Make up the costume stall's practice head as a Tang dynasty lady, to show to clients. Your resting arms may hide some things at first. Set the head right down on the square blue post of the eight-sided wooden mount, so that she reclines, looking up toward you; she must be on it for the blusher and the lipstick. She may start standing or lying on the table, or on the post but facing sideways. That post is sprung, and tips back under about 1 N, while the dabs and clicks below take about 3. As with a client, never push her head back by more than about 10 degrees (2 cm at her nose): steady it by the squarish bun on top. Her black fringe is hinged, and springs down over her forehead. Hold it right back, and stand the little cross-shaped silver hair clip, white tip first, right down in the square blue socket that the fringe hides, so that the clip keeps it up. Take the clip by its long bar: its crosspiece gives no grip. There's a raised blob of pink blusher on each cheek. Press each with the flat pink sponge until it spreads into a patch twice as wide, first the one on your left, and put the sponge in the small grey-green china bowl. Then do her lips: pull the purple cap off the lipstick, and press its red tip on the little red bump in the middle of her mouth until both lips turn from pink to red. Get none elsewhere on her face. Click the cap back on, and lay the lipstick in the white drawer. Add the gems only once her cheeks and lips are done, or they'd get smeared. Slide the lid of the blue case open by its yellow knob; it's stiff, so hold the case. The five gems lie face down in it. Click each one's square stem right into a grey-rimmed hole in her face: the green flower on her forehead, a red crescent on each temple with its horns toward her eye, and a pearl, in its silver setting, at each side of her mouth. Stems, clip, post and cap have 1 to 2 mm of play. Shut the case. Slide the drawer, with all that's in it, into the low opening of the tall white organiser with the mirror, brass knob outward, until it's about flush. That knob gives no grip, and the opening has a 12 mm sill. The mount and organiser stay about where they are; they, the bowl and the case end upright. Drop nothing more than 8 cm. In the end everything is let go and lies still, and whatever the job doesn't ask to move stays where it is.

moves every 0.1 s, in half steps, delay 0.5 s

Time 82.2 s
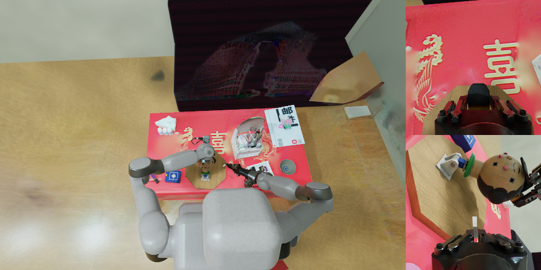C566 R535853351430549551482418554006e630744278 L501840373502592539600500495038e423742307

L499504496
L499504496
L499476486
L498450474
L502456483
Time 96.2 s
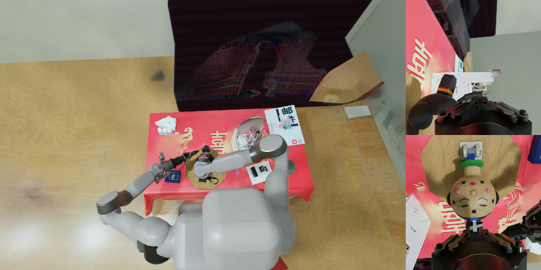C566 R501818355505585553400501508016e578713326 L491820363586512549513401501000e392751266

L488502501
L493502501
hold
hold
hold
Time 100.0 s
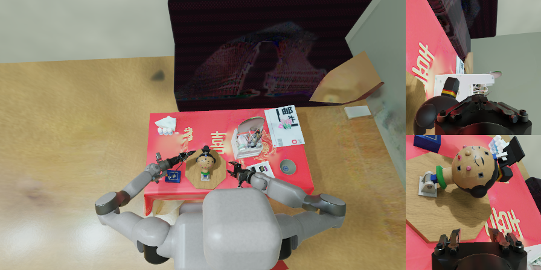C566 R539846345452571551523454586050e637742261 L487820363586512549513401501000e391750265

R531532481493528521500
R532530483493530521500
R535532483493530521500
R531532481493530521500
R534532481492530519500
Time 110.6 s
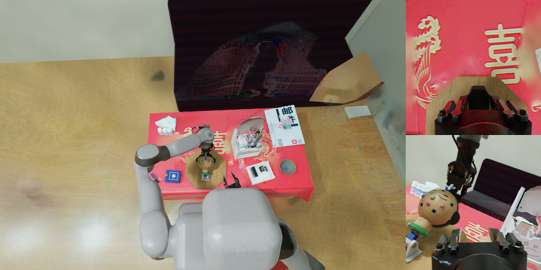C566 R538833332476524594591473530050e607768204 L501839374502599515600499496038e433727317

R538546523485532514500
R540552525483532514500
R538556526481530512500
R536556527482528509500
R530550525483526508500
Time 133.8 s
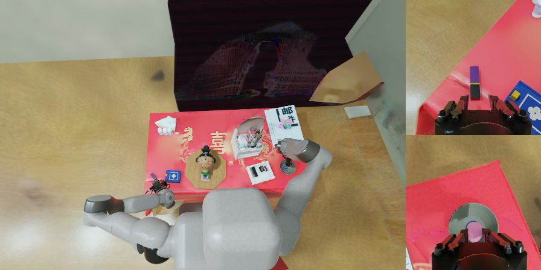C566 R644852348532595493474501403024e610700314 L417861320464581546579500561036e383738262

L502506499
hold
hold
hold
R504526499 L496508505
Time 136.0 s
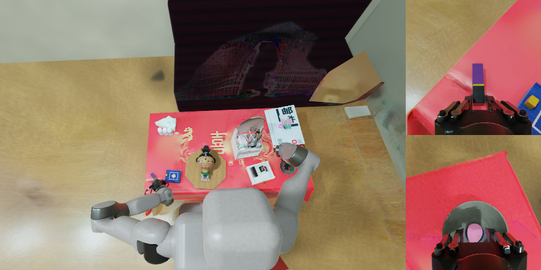C566 R647868347533594492475501403039e607716315 L412873325463581546578499563022e386746257

L508432504500504500490
L515424506502506499490
L515436503502506499490e481472479
L539460498502518499490e490488480
L564478491502528499490
L555490485500524500490
R493474501 L555490485500526500490
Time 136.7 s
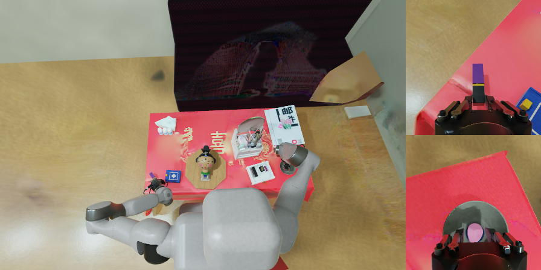C566 R647867348533594492474501403039e607716315 L413862324464581546579500562022e383743255

R487446503 L563488484500532500490
R489454506 L550492486499522498490
R473462498501496504500 L543492490499520498490
R458458492498494507500 L551486494500528500490
R456458496498494507500 L549488492500526500490
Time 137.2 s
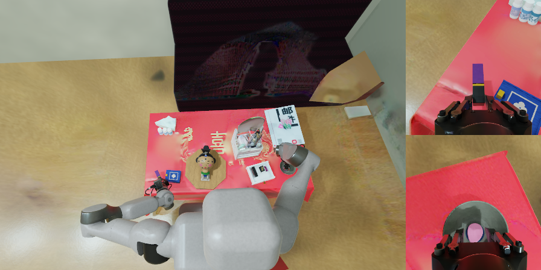C566 R646866347532594492474501404039e607714314 L424855324474580554590499545022e381739253

R445480492499490511500 L545488493500524500490
R437498483497486515500 L545488493501524502490
R428502482495484516500 L547488492503524500490e499502493
R455500492497490510500 L534492494500516500490e498502491
R451502495497490510500 L531494491499516498490
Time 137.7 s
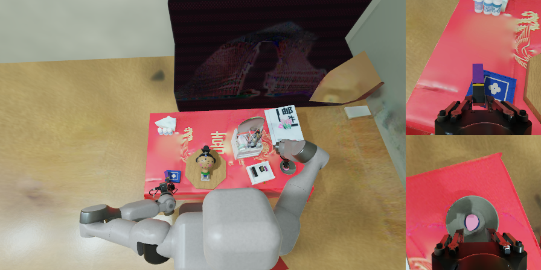C566 R638854348529596493477500403039e609702314 L438853321487580558597499523022e381738252

R438502492498486514500 L541490494500522500490
R421502490498484517500 L545490490500524500490
R451500492499490511500 L532490495502514499490
R451502492497488512500 L532492495500516500490
R438502492497484515500 L544490494500524500490
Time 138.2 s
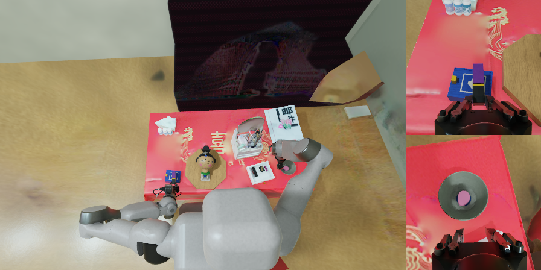C566 R625854345519598493486495401039e609697314 L448851320498580560600499504022e380738252

R426502489497484515500 L549488495502526499490
R452500494497490510500 L530492497500514500490
R452500494499490511500 L530492497500514500490
R440502491497486515500 L545490496502522499490
R425502488496484518500 L551490494502526499490
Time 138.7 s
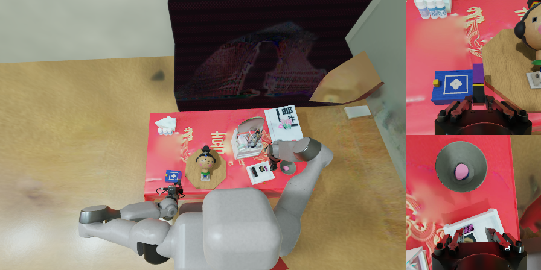C566 R609854343506599492499492400039e608695314 L458849318510580559599500485022e380738253

R453502491499488511500 L533492497501516502490
R453502491499488511500 L534492499501516502490
R436502489497486515500 L546492494500522500490
R423504486496484518500 L552490495502526499490e505510504
R454504490497490510500 L534492499502516499490e504508499
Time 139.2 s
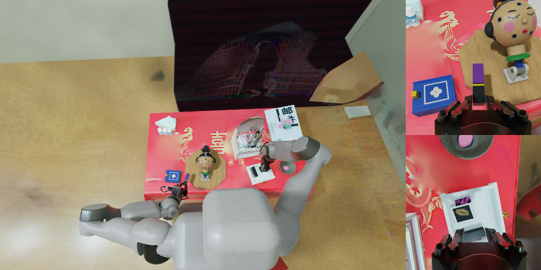C566 R593854341495599490511490401039e607695315 L469848316521580557594499467022e381738254

R454504490497490510500 L534496499500514500490
R437502488497486515500e497514502 L549498495500522500490
R426502486496482518500e494518505 L557494499502526499490
R457502493499490511500 L533498500500514500490
R457502493497490510500 L535500503500514500490
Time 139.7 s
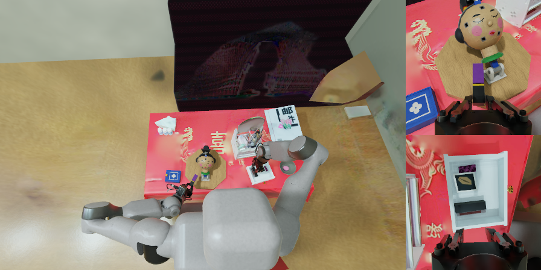C566 R579854339485598487522490403039e605697317 L478846315529579553587500451022e382739257

R440502491497486515500 L551504501501522502490
R426504489496484518500 L562502502501526502490
R458504495497490510500 L540502502500516500490
R457504493499490508500 L537514512502512499490e521524517
R440502491498486514500 L548532516500514500490e532536525
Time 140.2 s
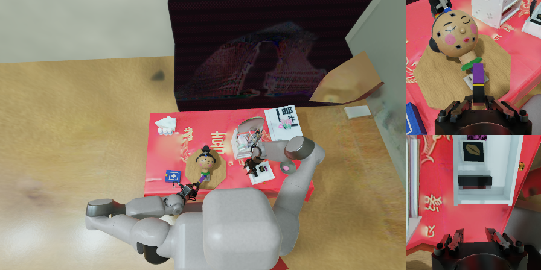C566 R566854336475595482534491406039e603700318 L490846314538580547578500437022e385742261

R425502488496484518500 L560538519498516501490
R456502496499490511500 L537524515500510503490
R461504495499492508500 L526526520
R453504491499490511500 L525536519500504500490
R447502491499488511500e493526501 L529538518
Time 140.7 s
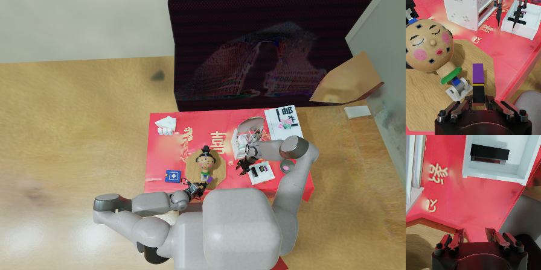C566 R550854333465591476545494411039e599703320 L503849315546580540566499425022e390747267

R461502495499492508500e499524498 L518534516500502503490
R468502497499494508500 L517524512
R485504497 L508514507
R486502498 L502512503
R483502498500496503500 L501514502
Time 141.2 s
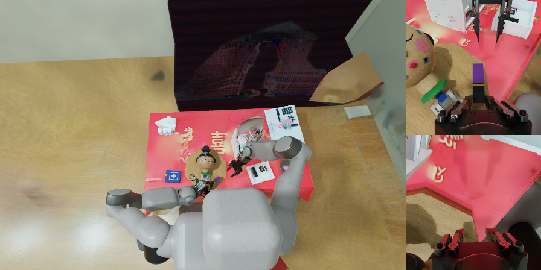C566 R537854331459586471554497416039e595708321 L512858319547580537562499421022e398754273

R482502496498496504500e505518496 L503514498
R485502497498496504500e511520494 L502514499
R487502500 L502512499e506498511
R486502498500498503500 L502512499e506498511
R488502497 L501508502
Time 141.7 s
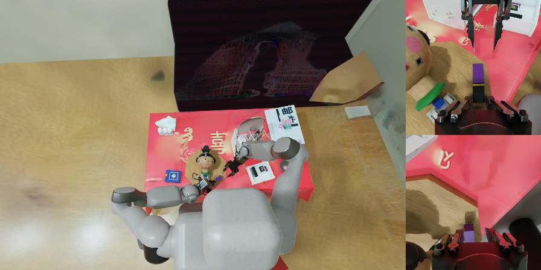C566 R531854331456584469557499418039e594711321 L515862321547580536561500421022e402757276

R493502498 L501504504
Re505508496
Re508508497
hold
hold
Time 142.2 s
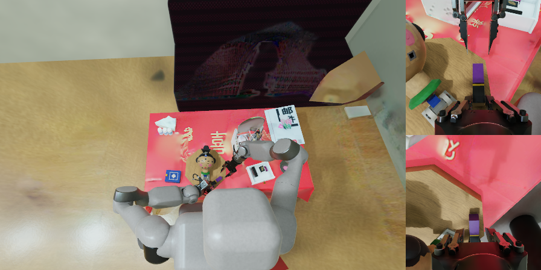C566 R528854330454583467559500419039e595714321 L515865320547581536561500421022e403758277

hold
hold
hold
hold
hold
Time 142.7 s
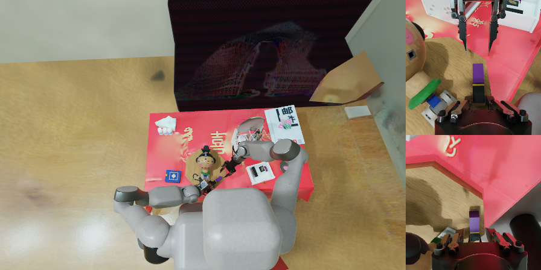C566 R527855330454583467559500419039e594716321 L515865321547581536561500421022e404758277

R489522493500498500500
R479542483502498499500
R473546478
R476538483
R487526493e498530494
R491516495e504522492
R494508499
R494504499
R496500501501500502471
R496500501501500502471
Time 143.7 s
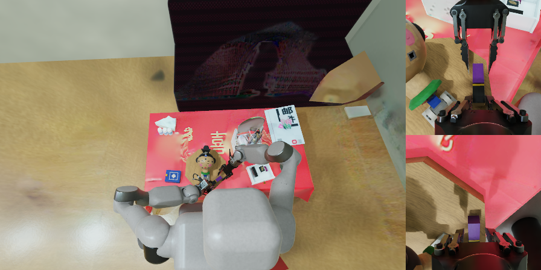C566 R523864326456583467560500420039e591722321 L515865321547581536561500421022e404758277

R497500500500500500479
R498500497500500500489
R498498497500498500489
R496498498500498500489
L489500493
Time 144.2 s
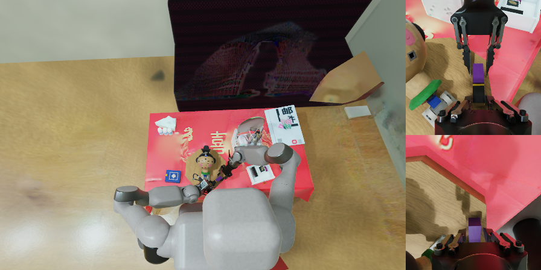C566 R522865326455583467559501420022e591724320 L515865321547581536561500421022e404758277

L478500484
L469500476
R506502501 L464504470
R511508504500502500490e509510493 L456502466496498501490
R507510502e511516491 L454494467493494501490
R495506496 L471472485487480500490
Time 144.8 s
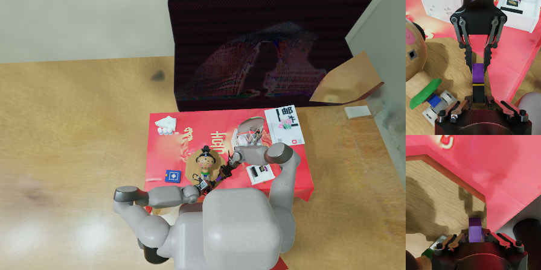C566 R521865326455583467560501420022e592725320 L514865320547580537561500421022e402757276

R490502497 L486456498482470499490
R490502497498500501516 L501444507482468496490
R490500497498500501516 L497446510480466498490
R490498497500500503512 L498450507480468498490
R492498499 L497448510482468496490
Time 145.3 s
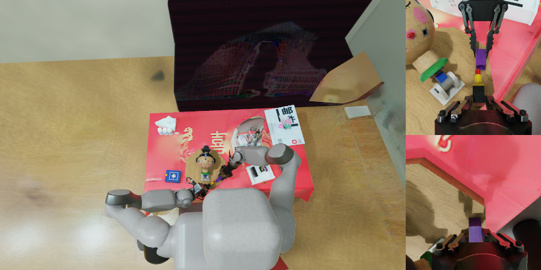C566 R523866326455583467560500420022e592726319 L503863314544583536567497425022e396753272

R506470511 L493450508482468499490
R522442521 L496448508482468499490
R511430537491516502500 L500448510482468496490
R491434535481528502500e531484488 L500448510482468496490
R484446535480530503510e526498488 L496448511483468498490
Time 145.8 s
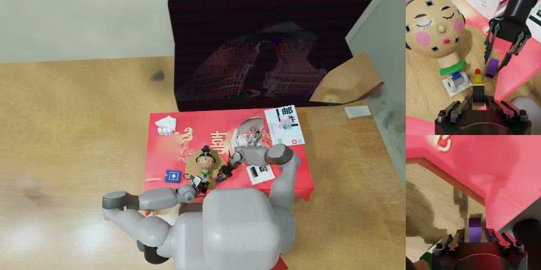C566 R523866326455583467560500420036e594725319 L501849316534589532587483454022e395753269

R479450539481532505510 L498446514483468498490
R483456533481532502513 L497448515483468498490
R483456533480534500508 L499448518483468498490
R484454535480534503511 L501470524490480497490
R483454533480532503507 L503490533497492500490
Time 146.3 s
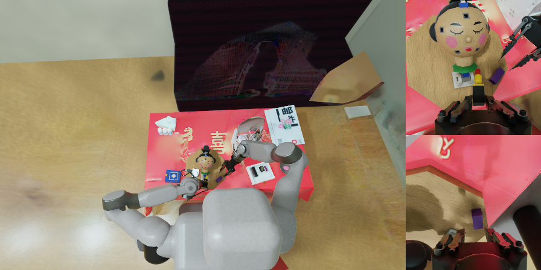C566 R525852333449579466546491412039e599720318 L499839317526593525596477483022e396754270

R486458534481532502505 L496504518e502488519
R481456535481532502500 L499500508e497484515
R483454533480532503500
R482454532480532503500
R485458532480532503500
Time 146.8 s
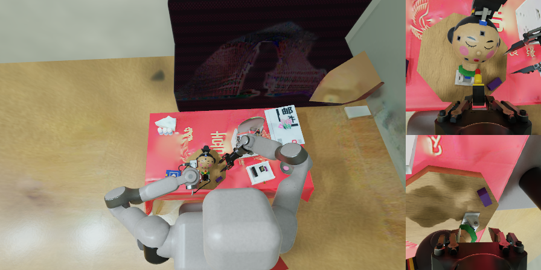C566 R522841341438572468517473405056e603720316 L499830322523595519597476506022e399754274

R483456531480532503500
R483458531481532502500 Le493484511
R482458532481530502500 Le493482513
R479460529480530503500
R481462530480532503500e521502484
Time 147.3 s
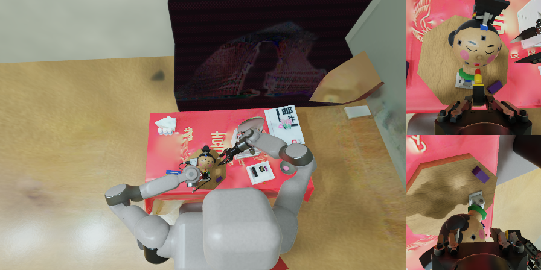C566 R519831349429566475489455411057e607718314 L499830323522596519597476507022e399753277

R483464531480532503500e521504484
R481466530480532503500
R479472529480532503500 Le496486508
R481474528480530503500 Le496484511
R481486528480530503500
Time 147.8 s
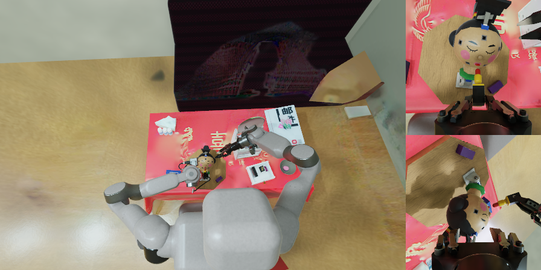C566 R516822358423562486465439429057e611717312 L499830323522596519597476507022e398751279

R482492532481532502500
R484524528478532502500
R481550528480530503500
R488542514488516501500e477518513
R487540513493512501500e475516514 Le496488508
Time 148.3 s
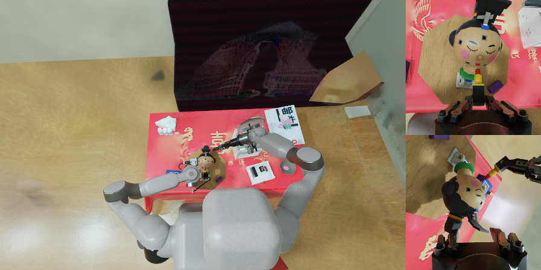C566 R513816367419559498448427455057e614719309 L499830323522596519597476507022e398749280

R486548521493516501500 Le496486508
R483558511490516500500
R487540510493510501500
R479522509
R474516505
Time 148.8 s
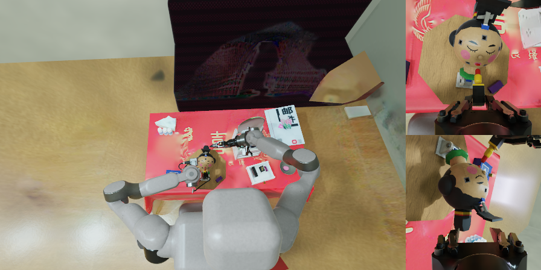C566 R510824373419558508442422478057e611724310 L499830322523596519597476507022e398749280

R473514501
R477510500
R481508502 Le496488508
R487504503e487496510 Le497486510
R487502503e487494510
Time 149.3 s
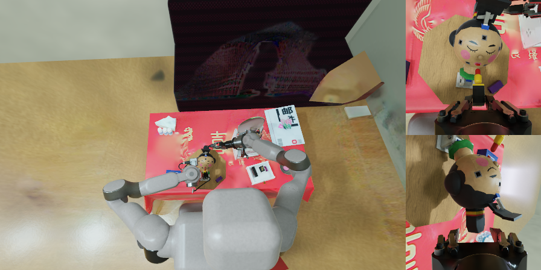C566 R506834374420559510440421487057e606730311 L499830323522596519597476507022e398747281

R486504501
R483506501
R487506500
R492504499
R491502502
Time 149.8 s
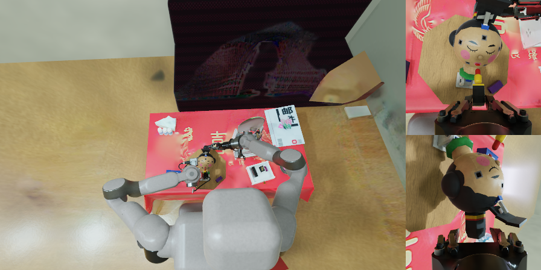C566 R503837374420559510440421487057e602732313 L499830323522596519597476507022e398746282

R491500502500502500480
R493498501500502500480
R494496499500500503486
R496496501
R497498502
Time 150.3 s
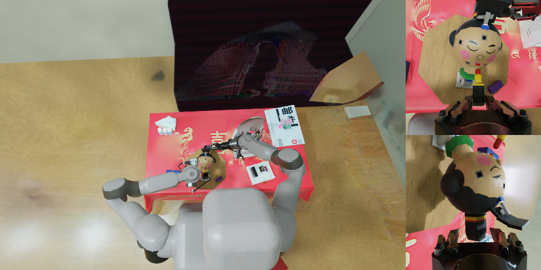C566 R501838374420559510440421487057e601732313 L499830323522596519597476507022e398746282

R496498501
R496498501
R496498501
R494498502
R494498502
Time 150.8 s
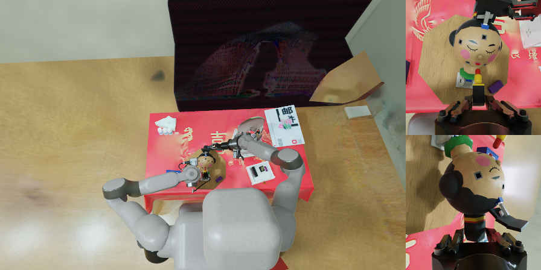C566 R501838374419558511441420487040e601732313 L499830323522596519597476507022e398746282

R496498501
R496498501
R496498501
R496498501
R496498501
R496498501
R496498501
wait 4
L501502504502498499490
L500504510
L499506508
L501506507
L503504508
L503504508
L503502510
L501502512
L502500509
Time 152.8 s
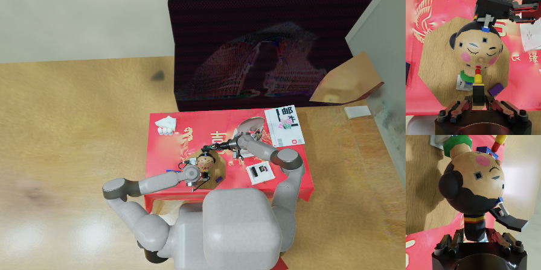C566 R500838374419558511441420487040e600733313 L498831325522595520597476508022e398746283

L501498507
L502498506
L502498506
L502498506
L502498506
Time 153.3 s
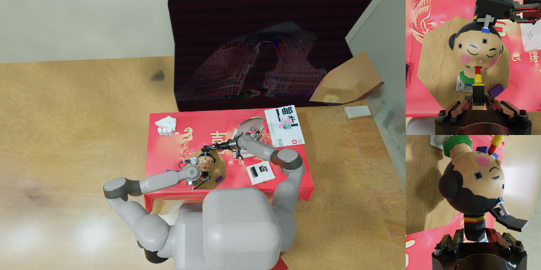C566 R500838374419558511441420487040e600733313 L499832325523595519597476508022e398746283

L501498504
L499498506
L499498506
L499498506
L499498506
L499498506
L501498504
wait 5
R502500499500500500518 L500492490503498500490
R502500499500500500518 L498486478
R500500500500500500512 L502500460504510499490
L504518449508522501490
R528484504 L504536449510528503490
R551466506 L507544459511532501490
R551450504499508493480 L501546466511530501490
R530440489497514487480 L498544468510526503490
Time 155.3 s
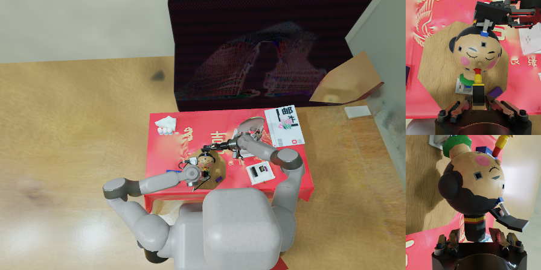C566 R500838374419558511441420487056e602731313 L499829326523594525597475505022e397746282

R509438483497514490486 L498536471507520502490
R500434477496516488500 L499538470508522504490
R502436473494520482500 L501542472511526504490
R494446476496514488500 L499536470505520504490
R494456469493512488500 L495538471507522502490e494506482
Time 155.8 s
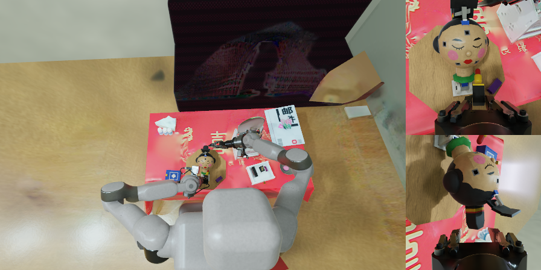C566 R510829375423562515436423492040e610724310 L501837321529590532595478477022e395746278

R512468463486520478500 L500542474512528503490e492506481
R510476457483518478500 L496554465512530503490
R508492451480516480500 L501552466512532503490
R515516451477518477500 L495552468514530505490
R515524451477516477500 L499550470515532503490
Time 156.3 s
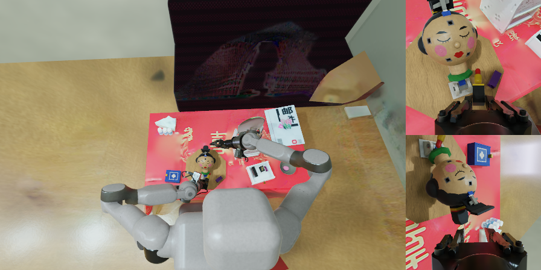C566 R511816370435573523427433508037e619712306 L503843320535586536588483455022e394746277

R515538448478516479500 L502552470512530503490
R518548448480518478500 L500554474512528503490
R518556445480520480500e480528513 L501546482507518502490
R516560449481520485500e485536509 L497542487500506503490
R512548460486514488500 L503528490e509518493
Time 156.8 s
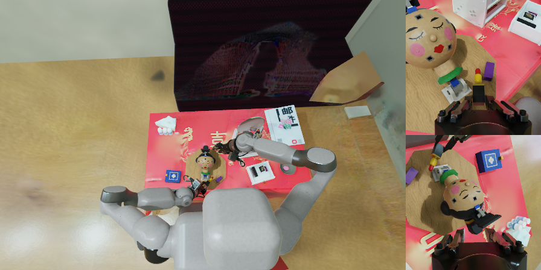C566 R514815359455588517418452533037e619708307 L504854316544581539571495429022e394747275

R513546467487514490500 L501518484e503514488
R516556465486518488500 L499510486
R518560461486518488500 L500506487
R516560462487518490500 L499506486
R519564462486520488500 L499506486
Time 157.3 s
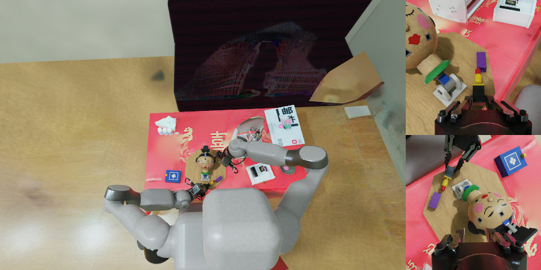C566 R518827347471595507419472552037e614712310 L505863315549578539561502420022e396749277

R516564459484518489500 L499506486
R516556465488516491500e491544495 L499506486
R516548472491514492500e495540491 L501504484
R510538477492512493500 L501504484
R508530484494510495500 L500504490
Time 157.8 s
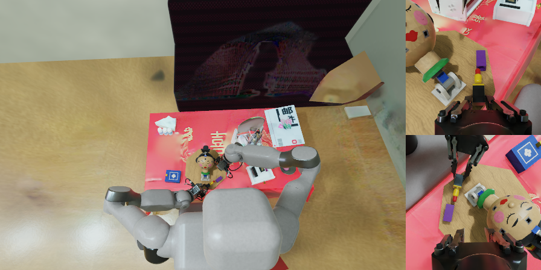C566 R521841338480598500428486568037e610719312 L505864315549579538561501421022e396750276

R509524485495508496500 L500504490
R510520490495506496500 L500504490
R507516492498504497500 L500504490
R505516494498504497500 L500504490
R505516491498504497500 L500504490
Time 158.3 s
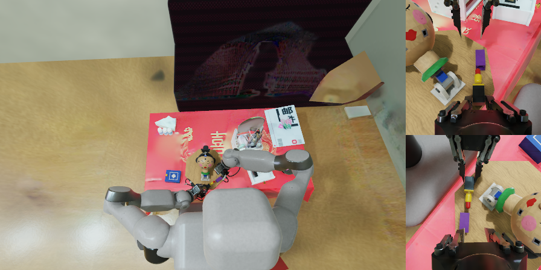C566 R523851331485599493436495576037e607727312 L505864315549579538561501421022e396750276

R507516492498504497500 L499502493
R505516491496504498500 L501500494
R505512494
R504506499
hold
